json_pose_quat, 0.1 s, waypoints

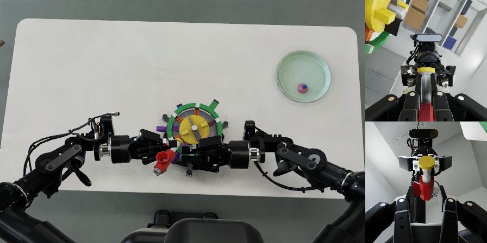R 279 28 295, -5 100 -2, -46 -4 -89, 42. L 303 65 280, 12 -99 -5, 45 1 89, 14. Camera 140 29 1358, 21 1 -98, 5 -100 0
{"right": {"position": [0.279, 0.028, 0.295], "rotation": [0.677, -0.697, 0.151, 0.185], "gripper": 0.042}, "left": {"position": [0.303, 0.065, 0.280], "rotation": [0.679, 0.694, 0.210, -0.118], "gripper": 0.014}}

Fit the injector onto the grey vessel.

{"right": {"position": [0.278, 0.044, 0.295], "gripper": 0.043}, "left": {"position": [0.304, 0.065, 0.280], "gripper": 0.000}}
